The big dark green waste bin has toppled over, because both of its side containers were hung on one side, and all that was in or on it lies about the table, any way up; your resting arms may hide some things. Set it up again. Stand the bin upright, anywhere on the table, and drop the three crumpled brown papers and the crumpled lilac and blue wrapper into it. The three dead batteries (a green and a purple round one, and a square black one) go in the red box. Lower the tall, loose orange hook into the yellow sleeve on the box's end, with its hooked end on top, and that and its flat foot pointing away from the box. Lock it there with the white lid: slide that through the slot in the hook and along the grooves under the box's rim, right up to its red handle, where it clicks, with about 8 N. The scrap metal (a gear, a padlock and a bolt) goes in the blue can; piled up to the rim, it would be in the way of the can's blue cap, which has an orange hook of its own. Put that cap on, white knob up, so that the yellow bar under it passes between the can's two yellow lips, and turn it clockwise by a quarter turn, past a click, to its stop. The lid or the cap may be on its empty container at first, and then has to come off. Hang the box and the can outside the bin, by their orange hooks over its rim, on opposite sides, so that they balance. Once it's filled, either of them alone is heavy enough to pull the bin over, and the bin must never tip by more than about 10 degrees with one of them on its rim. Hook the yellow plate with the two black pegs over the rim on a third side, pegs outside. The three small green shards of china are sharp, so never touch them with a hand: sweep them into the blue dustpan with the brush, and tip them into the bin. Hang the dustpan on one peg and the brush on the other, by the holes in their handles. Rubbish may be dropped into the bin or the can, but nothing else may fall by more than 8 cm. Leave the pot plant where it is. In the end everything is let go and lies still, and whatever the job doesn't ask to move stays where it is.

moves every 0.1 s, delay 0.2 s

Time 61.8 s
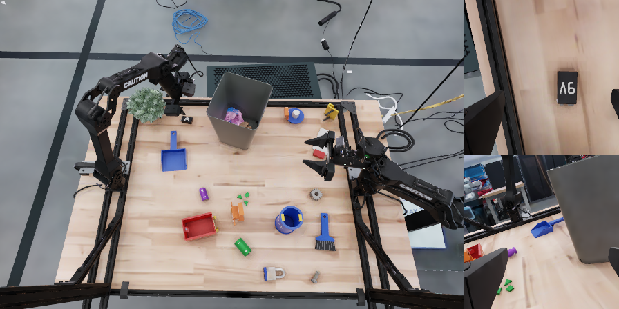C566 R561714345403508521523525594080 L456734403528596500482505402079

L494510498
L495508499499501501500
L496507499
L496505500499501501500
L496506500
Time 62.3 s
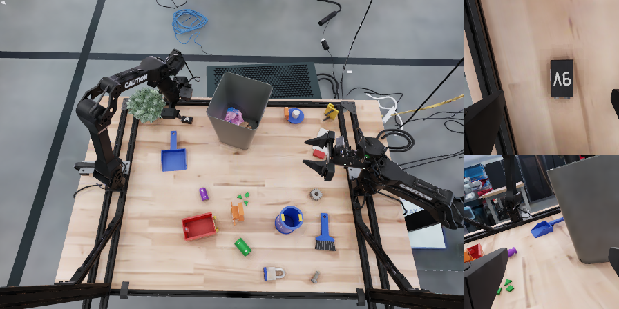C566 R561714345403508521523525594080 L452739402527596497479503402079

L497505499
L497505499
L497504499499501501500
L498503499
hold
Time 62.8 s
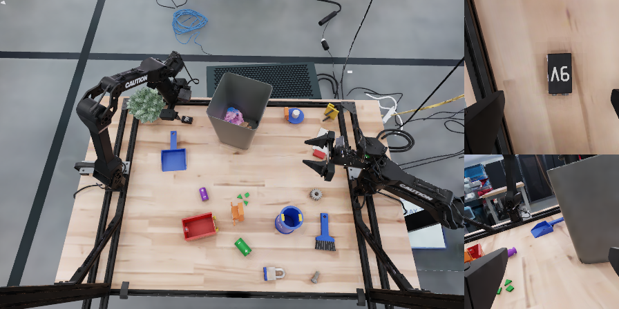C566 R561714345403508521523525594080 L451741402526597496478501402079

hold
hold
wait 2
L500504498500498500473
L499508494500497500473
L501513495500498500482
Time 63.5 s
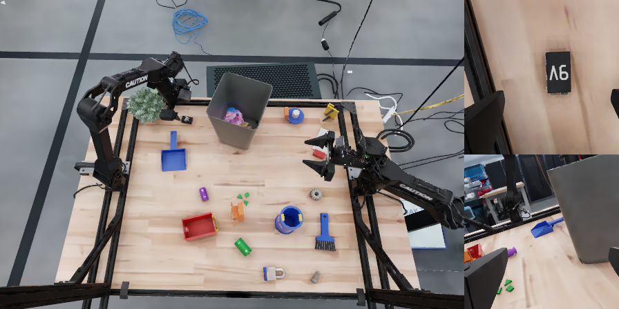C566 R561714345403508521523525594080 L450742401525597495477501403075

L503515499
L506519500
L507522500
L506519499
L504515500
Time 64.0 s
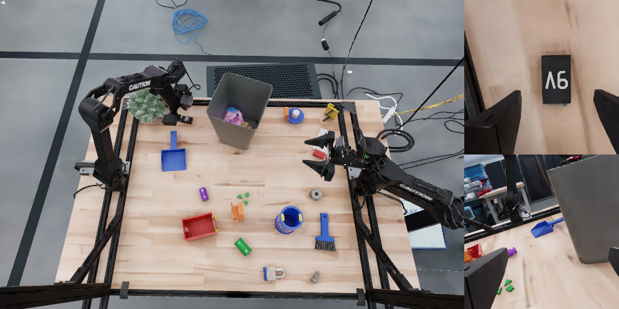C566 R561714345403508521523525594080 L452749400525597495479501402053

L502511500
L501508500
L501505499
L502504499
L501502500500500500460
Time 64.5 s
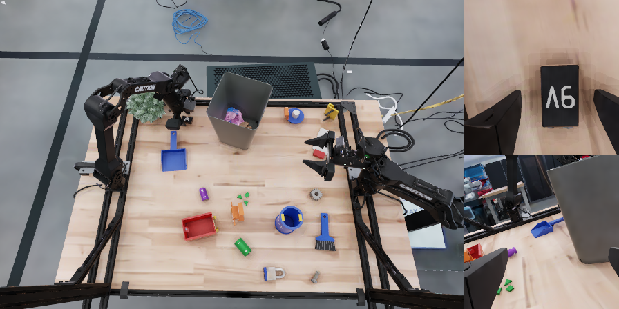C566 R561714345403508521523525594080 L453755399525597495479501402053

L500500501500500500460
L500500500500500500460
L500500500500500500476
L500500500500500500475
L500500500500500500475
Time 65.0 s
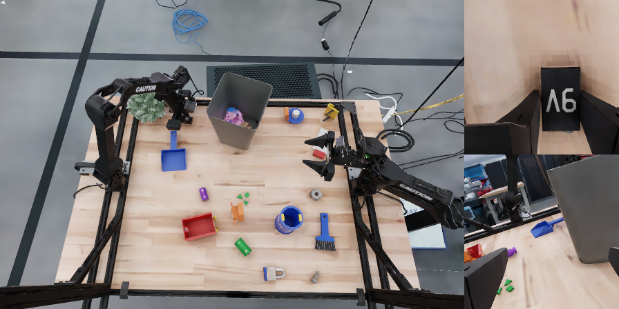C566 R561714345403508521523525594080 L453756399525597495479501402026

L499478500
L499455499
L500465499
L499488498
L500500500
hold
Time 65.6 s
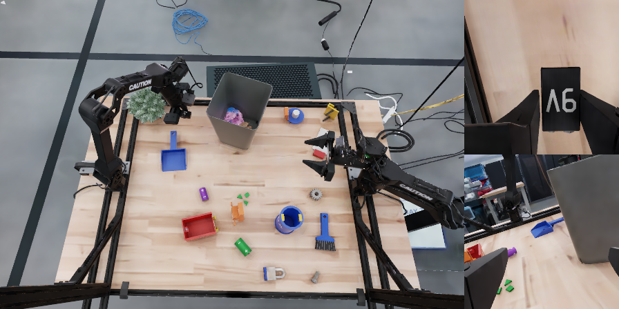C566 R561714345403508521523525594080 L453745399525597495480501402026

hold
L505494487500504500490
L510489474500507500490
L512488466500509500490
L508492477500506500490
L506492476500506500490
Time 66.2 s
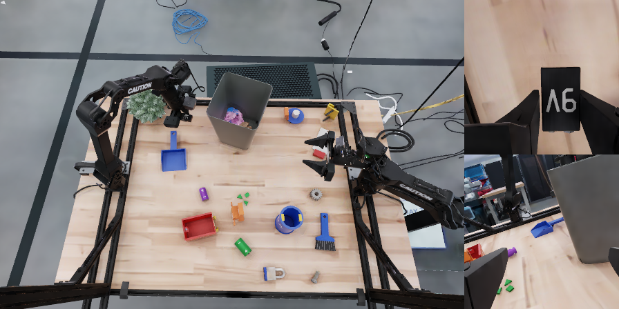C566 R561714345403508521523525594080 L456742393525597494474501404026

L506490470500508500490
L506488464500509501490
L504492476500506501490
L502493475500506500490
L501492470500508500490
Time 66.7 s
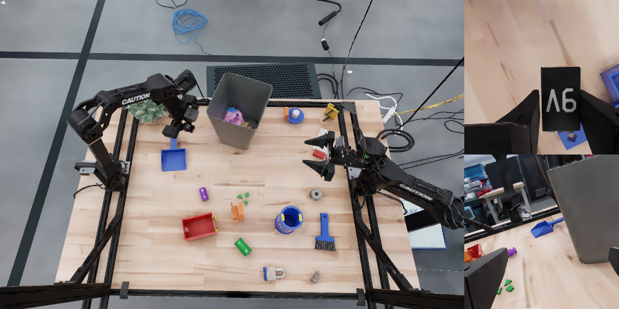C566 R561714345403508521523525594080 L459737379523597491461501408026

L501490463500510500490
L500493475500507500490
L498494475500507500490
L496493469500509500490
L495492463500510501490
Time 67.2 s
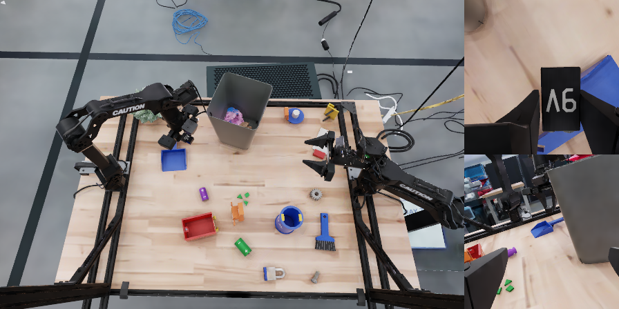C566 R561714345403508521523525594080 L459733366522597488450501413026

L496494475500507501490
L499496475500508500490
L500496469500510500490
L501496462500513500490
L501497475500508500490
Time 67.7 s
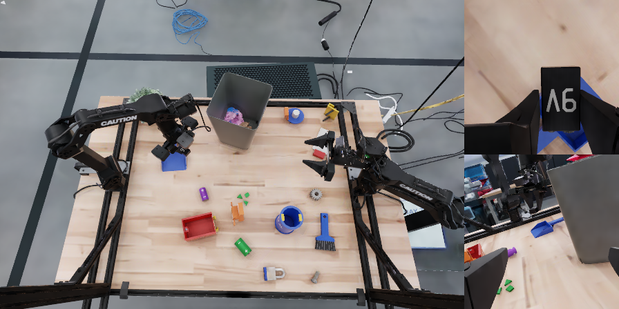C566 R561714345403508521523525594080 L457730351520597485437501422026

L506500477499508501490
L513501473500510500490
L516501466500514500490
L511501478500509500490
L513502480500507500490
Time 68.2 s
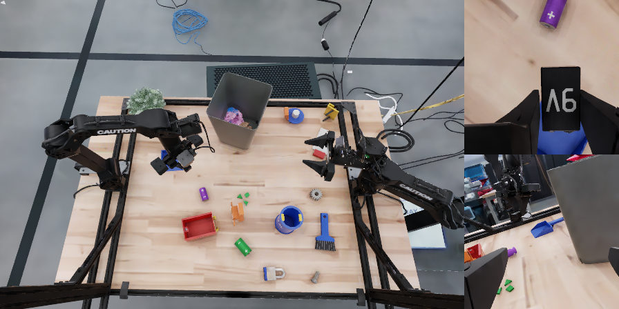C566 R561714345403508521523525594080 L460729336516597482424500435026

L518504475500508500490
L522504470500510500490
L515503479500508500490
L513504478500507500490
L514506473500508500490
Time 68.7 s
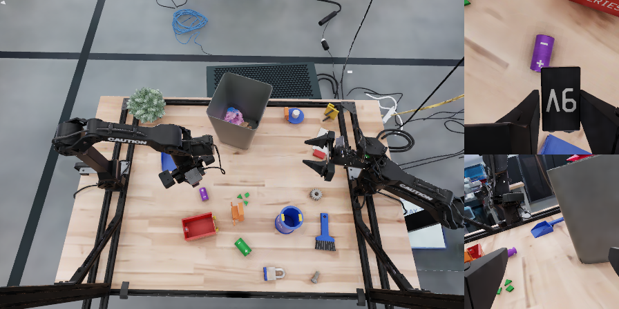C566 R561714345403508521523525594080 L468731324513597479415500448026

L516506467500509499490
L511504477500506500490
L509505476500506500490
L509507471500508500490
L509508466500509500490
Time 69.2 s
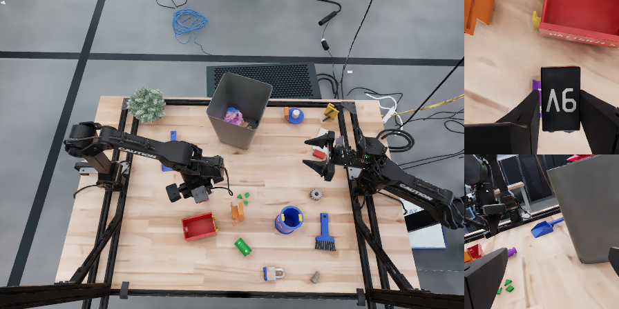C566 R561714345403508521523525594080 L474733312511597478409501459026

L507505476500506500490
L505504479500504500490
L503504481500504500490
L503504481500504499490
L502503486500504500490
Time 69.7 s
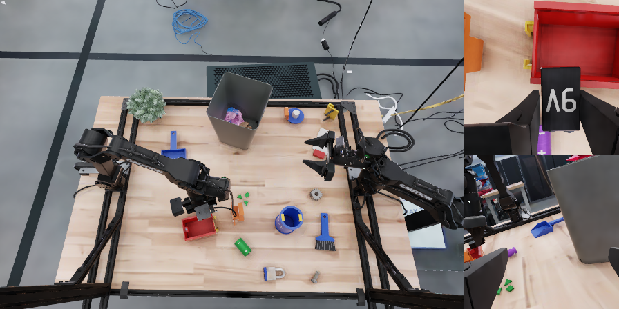C566 R561714345403508521523525594080 L477737299508597477405501470026

L501503488
L501502490500502500490
L501502492
L502502494500502500490
L501501495
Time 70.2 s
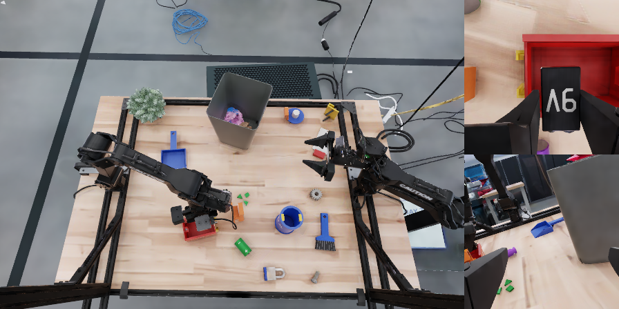C566 R561714345403508521523525594080 L478738292507597477403501474026

L501500495
L500502495500501500490
L500501495
L501501497
hold
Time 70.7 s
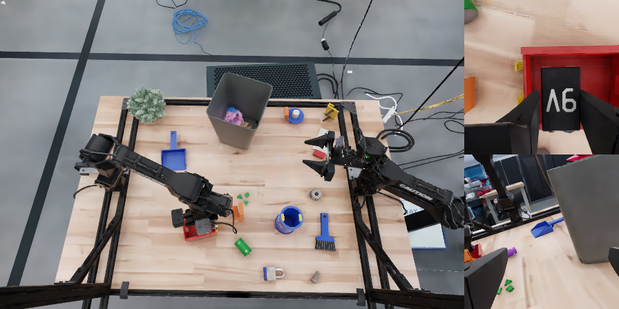C566 R561714345403508521523525594080 L478739290506597477403501476026

hold
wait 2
L500502500
L500504500499500500490
L501505501
L501505500
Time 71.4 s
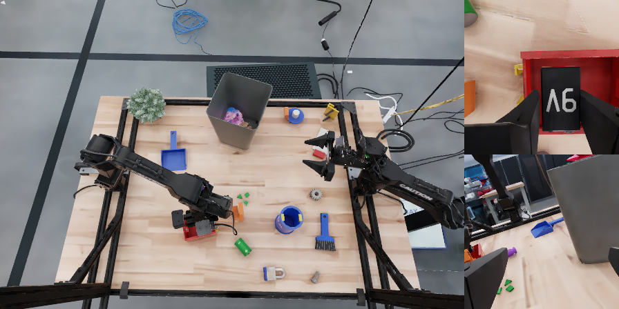C566 R561714345403508521523525594080 L478739289506597477403501477026

L501504500
L500505500
L500505500
L500505500
L500505500
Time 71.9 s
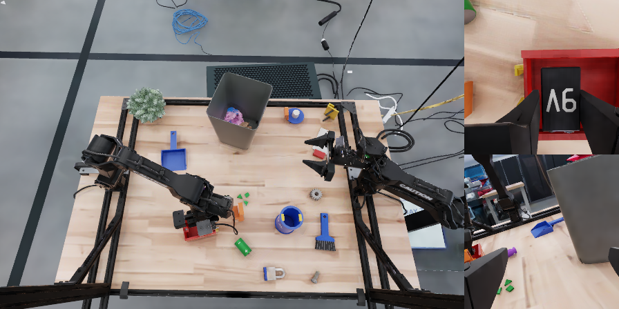C566 R561714345403508521523525594080 L479742290507597476403501476026

L499505500
L499504500
L500505500
L500505500
L500505500
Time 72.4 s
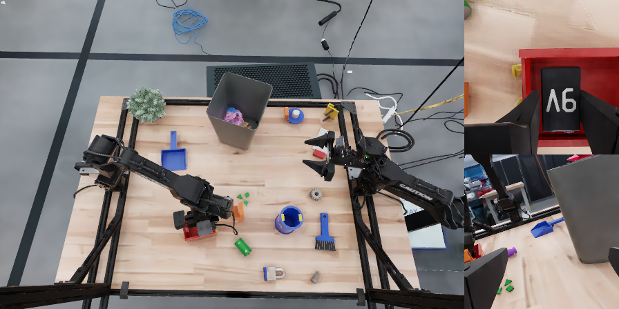C566 R561714345403508521523525594080 L479744290507597476403501476026

L499504499
L499505500
L500505500
L500505500
L500505500
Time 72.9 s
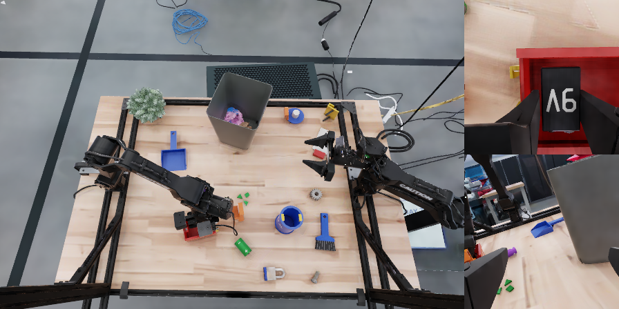C566 R561714345403508521523525594080 L479746290507597476403501476026

L500505500
L500502500
hold
hold
hold
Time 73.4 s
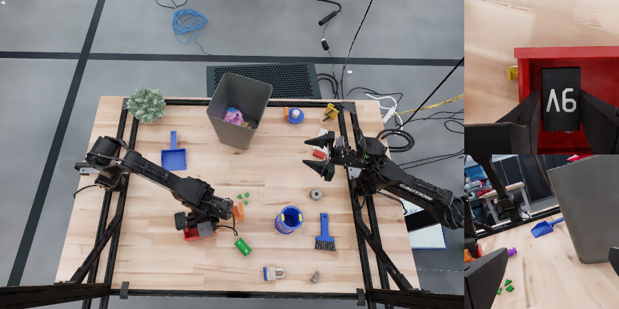C566 R561714345403508521523525594080 L479748289506597476403501476026

L499500500500500500514
L499500500500500500506
L499500500500501500505
hold
hold
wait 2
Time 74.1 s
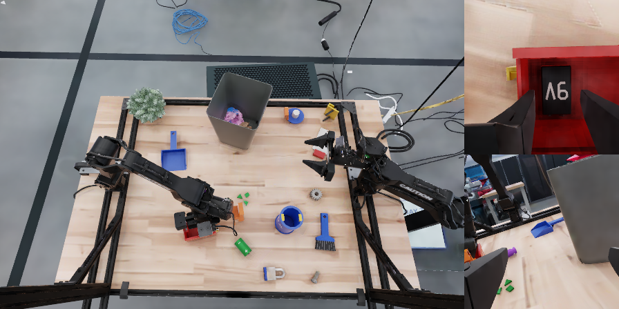C566 R561714345403508521523525594080 L479748289506597476403501477032

L499487502500500500524
L499474503500500500524
L499466504500500500540
L497466504500500500527
L499480502500500500516
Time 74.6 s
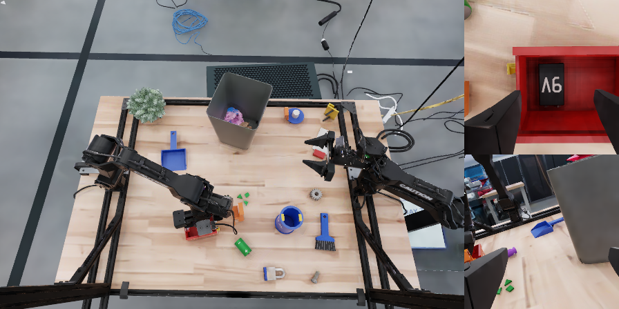C566 R561714345403508521523525594080 L478742290506597476403500477059

L500494500
hold
hold
hold
L501480500
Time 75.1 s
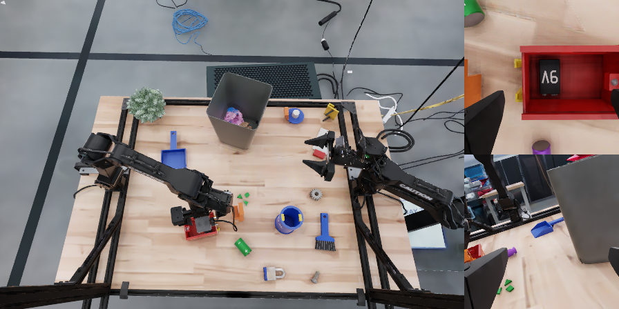C566 R561714345403508521523525594080 L478735291506597476403500477079

L502460499500499500500
L516470494500493500500
L527491489500487500500
L525502489500489500500
L525506489499490500500
L528511487499488500500
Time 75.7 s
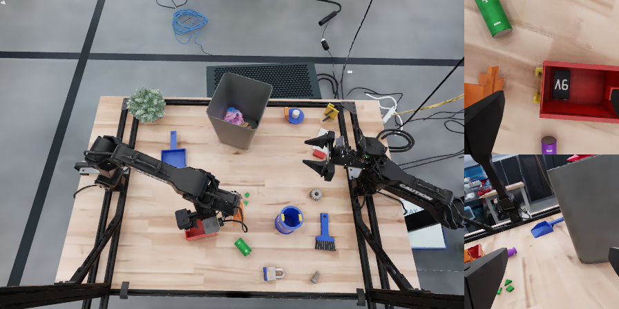C566 R561714345403508521523525594080 L485725288509597477406500467079

L526510487499489500500
L525512487500489500500
L525514487499489500500
L523513489499489500500
L514507493499494500500
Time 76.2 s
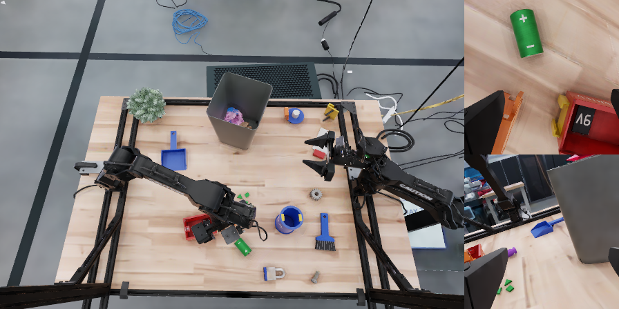C566 R561714345403508521523525594080 L497731281513597478413500450079

L511506494500495499500
L510508494500494499500
L510508494500494500500
L509506495499496500500
L508505496499497500500
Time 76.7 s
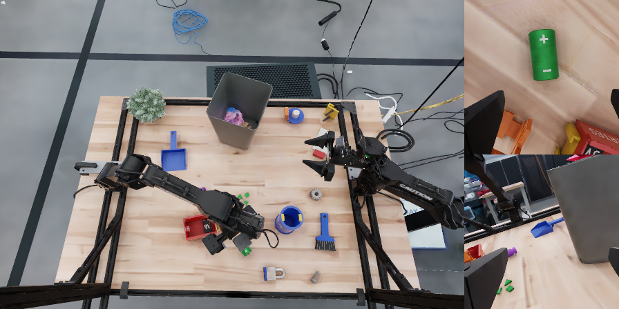C566 R561714345403508521523525594080 L504736277516597480420501440079

L506504497500497500500
L505502497
L504503498500498500500
L504503498
L504503498500498500500
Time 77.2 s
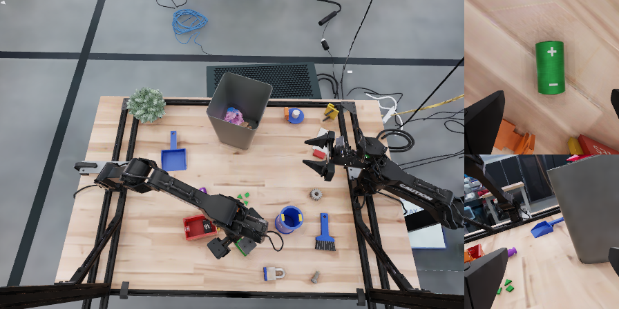C566 R561714345403508521523525594080 L507738276517597480423501436079

L504503498500498500500
L502501499
hold
hold
hold
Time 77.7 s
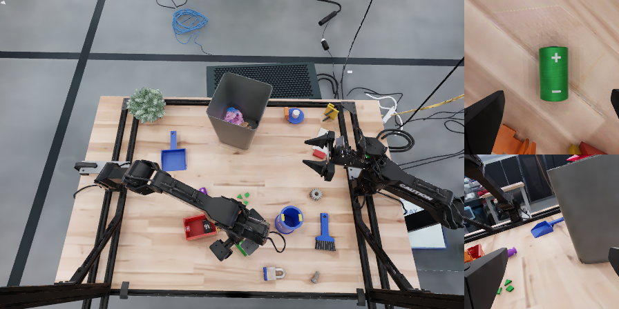C566 R561714345403508521523525594080 L508739275517597481425501434079

L501511497500500500480
L502523495500500500480
L503528495500500500486
L504525496
L504518496
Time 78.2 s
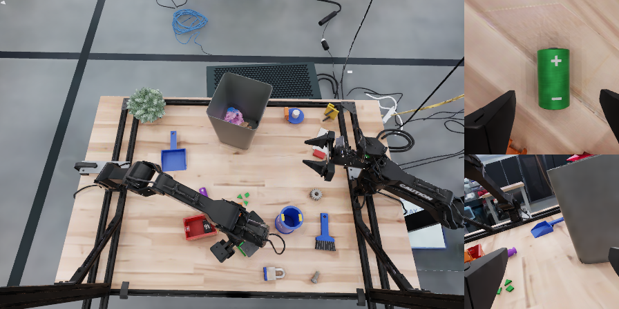C566 R561714345403508521523525594080 L509745274517597481425501434061

L503515497
L502511498
L502508499
L501505500
L501504499
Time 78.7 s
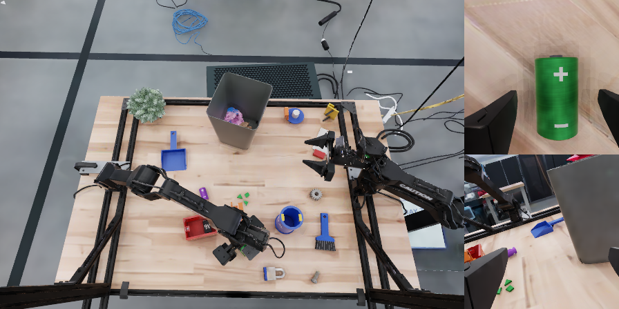C566 R561714345403508521523525594080 L510753272518597481425501434059

L501502499500500500460
L501501500500500500460
L500500500500500500460
L499501501500500500469
L500500501500500500468
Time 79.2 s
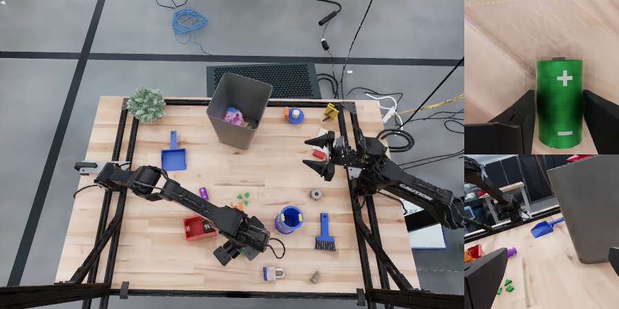C566 R561714345403508521523525594080 L511754272518597481425501434032

L500500500500500500468
L499483500
L499465501
L497455503
L495456504
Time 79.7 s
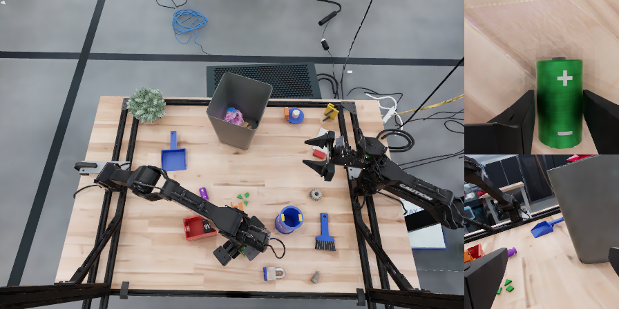C566 R561714345403508521523525594080 L510751272517597481425501434033

L493457506
L492457507
L495473505
L499491502
hold
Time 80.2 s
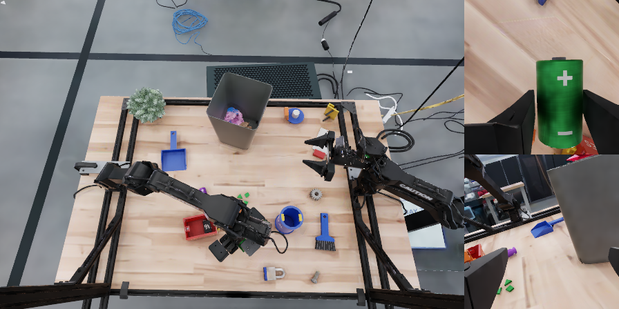C566 R561714345403508521523525594080 L508729274518597481425501434033

hold
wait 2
L496502501500501501490
L487505506500506503490
L474509511500512506490
L462513516500518509490
